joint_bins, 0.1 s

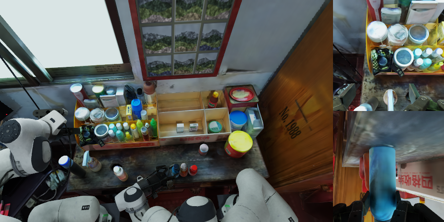R joints -61 -56 142 -106 -14 89 -37, 213 -58 86, 48 -85 -22, 87 49 0, 44. L joints 5 -64 5 -163 1 124 7, 344 442 387, 45 -1 -89, 1 -100 1, 88. Camera -93 -8 1179, 55 -2 -83, -7 -100 -2

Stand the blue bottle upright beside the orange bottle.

128 128 128 128 128 128 128 13 128 128 128 128 128 128 128 255
